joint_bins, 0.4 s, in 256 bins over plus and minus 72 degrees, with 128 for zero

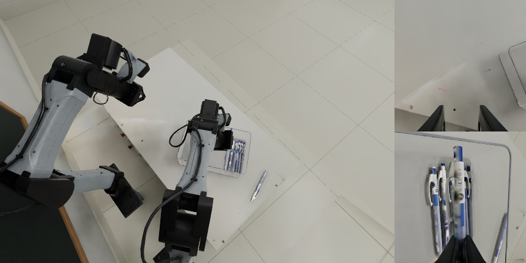R joints 37 118 97 -54 30 -4, 409 19 109, 48 -25 -84, 48 -72 50, 7. L joints 28 72 85 -75 7 12, 253 303 276, 48 12 -87, 25 -97 0, 29. Camera 134 -118 809, 29 33 -90, 75 -67 0

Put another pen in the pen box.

129 135 113 148 128 129 7 128 128 128 128 128 128 78
